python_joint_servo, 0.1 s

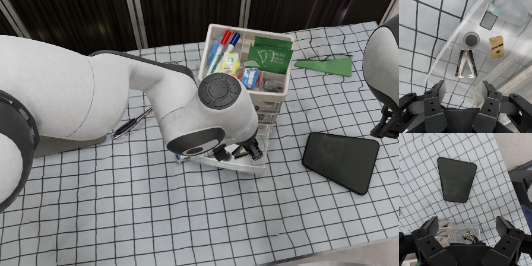R joints -16 -42 -9 -153 -6 112 51, 300 -396 326, 2 -1 -100, -90 44 -2, 85. L joints 8 35 -50 -128 52 161 127, 388 -201 92, 10 -30 -95, 96 27 1, 55. Camera 50 -8 880, 44 -9 -89, -19 -98 0
right.servo_j([-0.274, -0.727, -0.152, -2.663, -0.111, 1.960, 0.886])
right.gripper.move(0.085)
left.servo_j([0.138, 0.614, -0.880, -2.239, 0.913, 2.816, 2.221])
left.gripper.move(0.055)

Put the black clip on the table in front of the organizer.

left.servo_j([0.081, 0.668, -0.795, -2.216, 0.975, 2.879, 2.186])
